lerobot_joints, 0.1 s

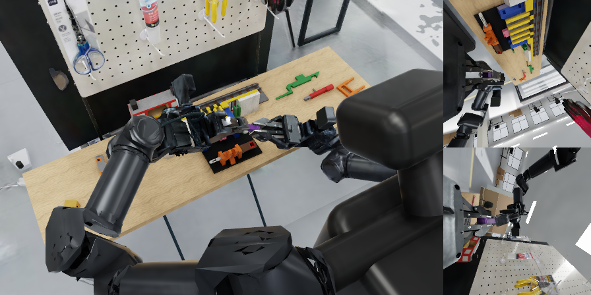R joints -19 -18 46 -55 -43 -58 55, 425 -19 274, 23 89 39, 91 -34 22, 14. L joints -47 44 -52 -94 119 56 11, 432 23 305, 10 -84 -53, -38 -52 76, 13. Camera -75 335 1080, 50 -26 -83, -45 -89 0
{"right_j1.pos": -18.6, "right_j2.pos": -18.0, "right_j3.pos": 46.5, "right_j4.pos": -54.7, "right_j5.pos": -43.3, "right_j6.pos": -58.0, "right_j7.pos": 54.8, "right_grip.pos": 13, "left_j1.pos": -46.8, "left_j2.pos": 43.6, "left_j3.pos": -51.8, "left_j4.pos": -94.4, "left_j5.pos": 118.8, "left_j6.pos": 56.3, "left_j7.pos": 11.0, "left_grip.pos": 13}

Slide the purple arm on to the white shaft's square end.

{"right_j1.pos": -18.6, "right_j2.pos": -18.0, "right_j3.pos": 46.5, "right_j4.pos": -54.7, "right_j5.pos": -43.3, "right_j6.pos": -58.0, "right_j7.pos": 54.8, "right_grip.pos": 26, "left_j1.pos": -46.7, "left_j2.pos": 43.7, "left_j3.pos": -51.8, "left_j4.pos": -94.5, "left_j5.pos": 119.0, "left_j6.pos": 56.4, "left_j7.pos": 11.1, "left_grip.pos": 0}
